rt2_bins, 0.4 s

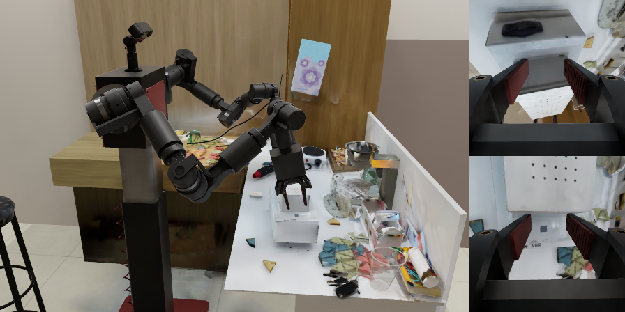R 566 -306 151, 21 27 -94, 97 8 24, 49. L 550 -100 153, 21 -50 -84, 98 9 19, 50. Camera 485 -1493 745, -10 93 -34, 99 11 0

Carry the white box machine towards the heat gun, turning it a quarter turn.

0 128 147 129 126 129 130 101 127 146 129 129 128 130 102
